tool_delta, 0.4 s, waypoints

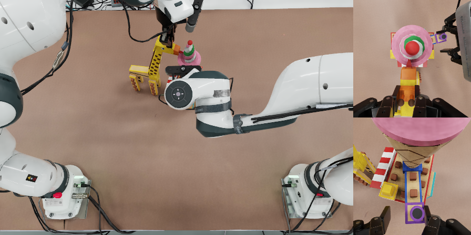R 27 817 406, 8 90 44, 100 -8 -2, 57. L -31 639 525, 0 100 0, -27 0 -96, 26. Camera 1038, -1 94 35, 100 1 0

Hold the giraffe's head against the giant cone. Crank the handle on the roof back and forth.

R492497506502498494499 L500500500500500500474
